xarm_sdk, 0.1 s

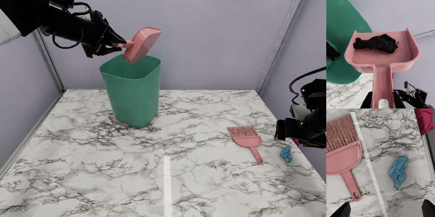R 296 -443 110, 34 -10 -94, -29 -96 0, 85. L 424 126 388, 61 -63 -48, -1 -61 79, 21. Camera -90 -1 568, 77 -1 -64, 0 -100 1
right.set_servo_cartesian([295.6, -442.9, 109.6, -179.8, -20.8, -16.8])
right.set_gripper_position(763)
left.set_servo_cartesian([423.8, 125.9, 387.7, 121.3, -22.3, 31.2])
left.set_gripper_position(193)

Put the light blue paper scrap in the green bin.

right.set_servo_cartesian([290.8, -469.0, 89.2, -180.5, -21.5, -27.7])
right.set_gripper_position(772)
left.set_servo_cartesian([439.0, 127.6, 369.9, 120.8, -7.2, 33.8])
left.set_gripper_position(0)
